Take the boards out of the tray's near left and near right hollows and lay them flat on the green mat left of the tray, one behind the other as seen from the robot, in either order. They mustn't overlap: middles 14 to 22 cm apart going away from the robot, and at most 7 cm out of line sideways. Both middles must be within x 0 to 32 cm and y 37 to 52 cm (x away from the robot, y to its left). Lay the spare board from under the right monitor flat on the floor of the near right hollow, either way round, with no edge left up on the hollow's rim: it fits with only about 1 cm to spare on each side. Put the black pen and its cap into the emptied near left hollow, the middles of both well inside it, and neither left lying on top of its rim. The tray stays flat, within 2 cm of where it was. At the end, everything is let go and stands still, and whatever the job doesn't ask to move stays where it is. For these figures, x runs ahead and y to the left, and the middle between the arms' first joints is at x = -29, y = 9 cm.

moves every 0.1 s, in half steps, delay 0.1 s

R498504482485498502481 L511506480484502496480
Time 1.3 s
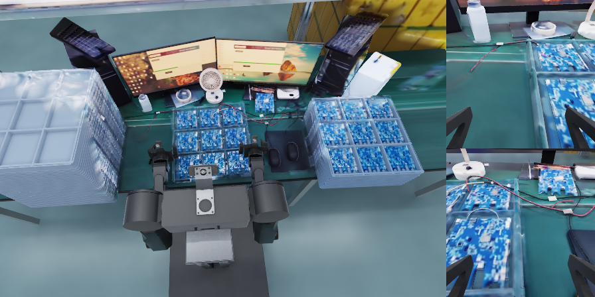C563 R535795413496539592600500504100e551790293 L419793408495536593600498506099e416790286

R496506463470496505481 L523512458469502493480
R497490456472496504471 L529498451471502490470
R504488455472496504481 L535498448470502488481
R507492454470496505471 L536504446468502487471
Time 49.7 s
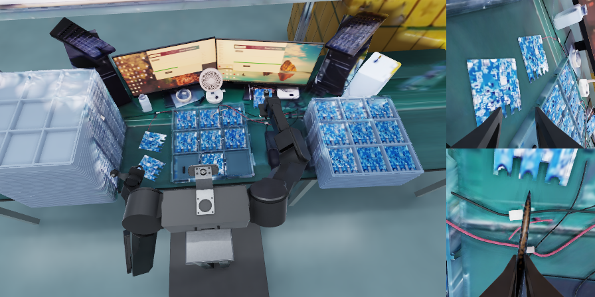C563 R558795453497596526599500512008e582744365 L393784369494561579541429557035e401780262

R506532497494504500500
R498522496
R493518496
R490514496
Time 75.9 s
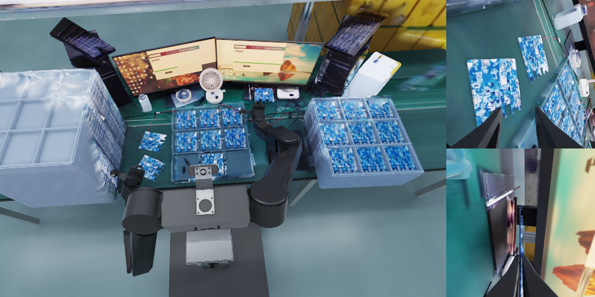C563 R550794478509521597502402521003e569735377 L393784369494561579541429557035e401780262

R493494502
R496494502
R499496501
hold
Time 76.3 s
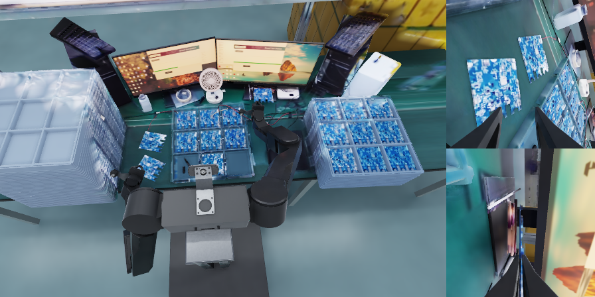C563 R548794478508522597502402522003e570735377 L393784369494561579541429557035e401780262

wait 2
R496482461
R492466421
R477458399499494504498
R463452402500492506498
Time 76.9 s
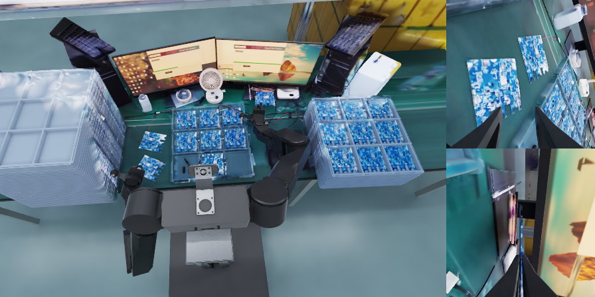C563 R550791467512522597500402522003e578732374 L393784369494561579541429557035e401780262

R436462396497490506498
R431474386496490504498
R427484382493490504498e536502470
R429490382493490504498e527512471
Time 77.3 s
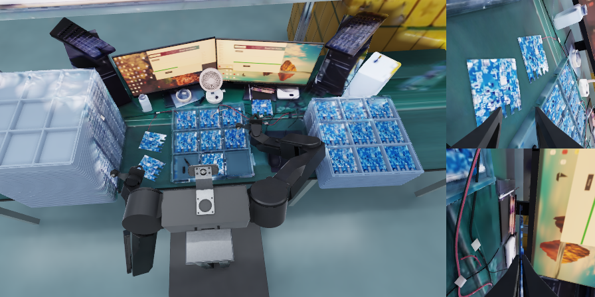C563 R541785447509522597499403523003e588728368 L393784369494561579541429557035e401780262

R432498379490492507498
R435500379490494505498
R434496381492492503498
R432506376489492503498
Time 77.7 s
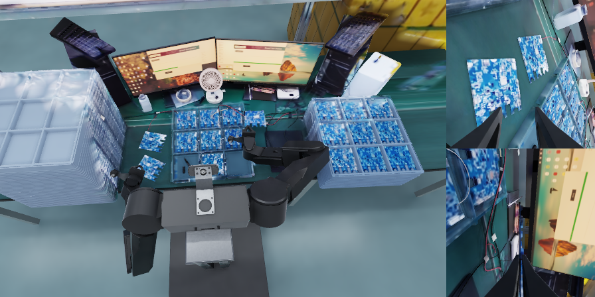C563 R530782425507525597499403525003e591730364 L393784369494561579541429557035e401780262

R432506376489492503498e495552479
R426504377487490505498e488566475
R422500378489492509498
R417494384492492509498
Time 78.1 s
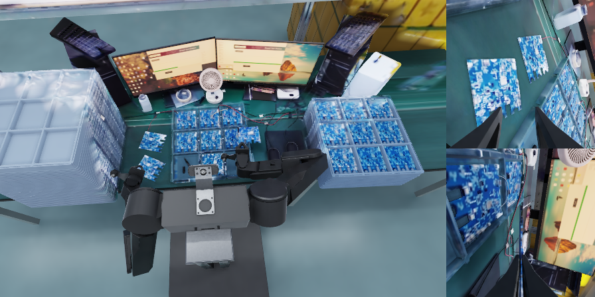C563 R521784400505531595495405531003e591739360 L393784369494561579541429557035e401780262

R433510405493492507498e476590453
R452524422493496510498
R477530446496502507498
R476530456e487562444
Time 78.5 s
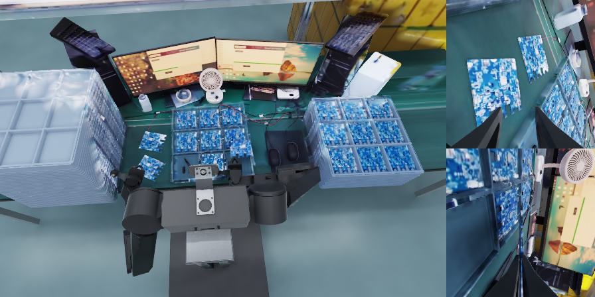C563 R511787382501534594496406534003e587754351 L393784369494561579541429557035e401780262

R479538458e488560440
R483546457
R489532479
R493516499e491518483
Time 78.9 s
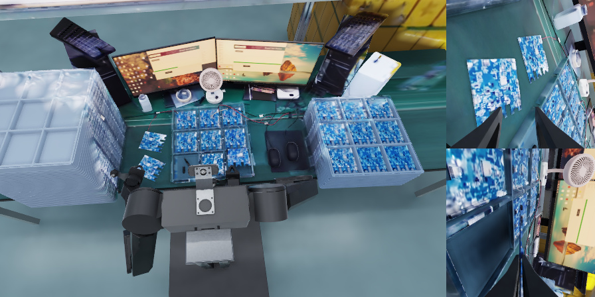C563 R508792374499534594498406534003e586763342 L393784369494561579541429557035e401780262

R496508504e495512487
R497506503
R496504504
R496504504
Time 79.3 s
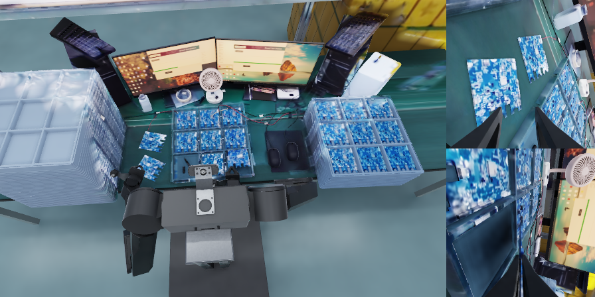C563 R508793373499535594498406535003e586764340 L393784369494561579541429557035e401780262

R496504504
R496504502
hold
hold
